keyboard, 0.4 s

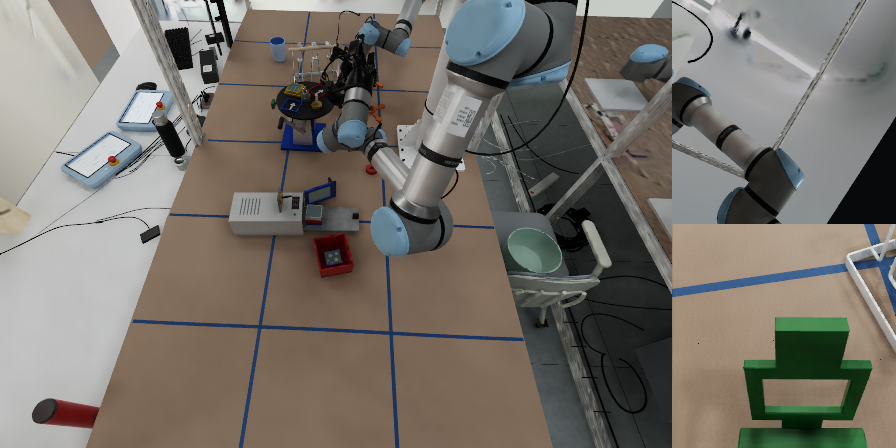R 6 988 1400, -46 89 0, 16 8 98, 64. L 98 555 1009, 15 -31 94, -51 -84 -19, 72. Camera 1048, 1 83 55, 100 -1 0

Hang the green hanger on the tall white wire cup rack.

R> s1 x40
